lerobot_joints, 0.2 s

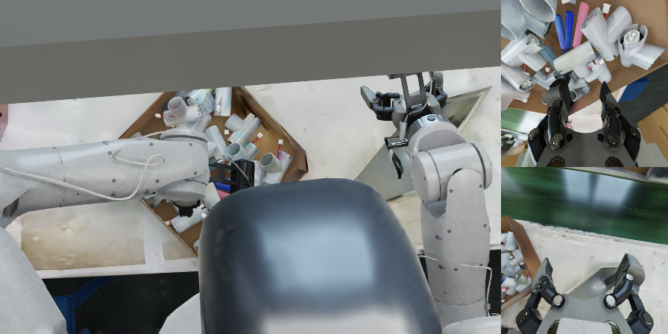R joints -90 -78 93 -125 -78 -4 63, 453 -251 205, 79 10 -60, 15 -99 3, 121. L joints -4 -59 31 -106 22 -14 -60, 295 137 79, -4 5 -100, -99 9 5, 50. Camera 126 32 1257, 18 -1 -98, -8 -100 0
{"right_j1.pos": -89.9, "right_j2.pos": -78.5, "right_j3.pos": 92.7, "right_j4.pos": -125.5, "right_j5.pos": -77.8, "right_j6.pos": -3.6, "right_j7.pos": 63.2, "right_grip.pos": 100, "left_j1.pos": -3.8, "left_j2.pos": -59.3, "left_j3.pos": 31.4, "left_j4.pos": -106.5, "left_j5.pos": 21.9, "left_j6.pos": -14.0, "left_j7.pos": -59.9, "left_grip.pos": 42}

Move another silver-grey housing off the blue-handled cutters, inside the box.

{"right_j1.pos": -89.9, "right_j2.pos": -78.5, "right_j3.pos": 92.7, "right_j4.pos": -125.5, "right_j5.pos": -77.8, "right_j6.pos": -3.6, "right_j7.pos": 63.2, "right_grip.pos": 100, "left_j1.pos": -4.9, "left_j2.pos": -63.4, "left_j3.pos": 32.1, "left_j4.pos": -104.2, "left_j5.pos": 24.1, "left_j6.pos": -21.3, "left_j7.pos": -60.2, "left_grip.pos": 42}
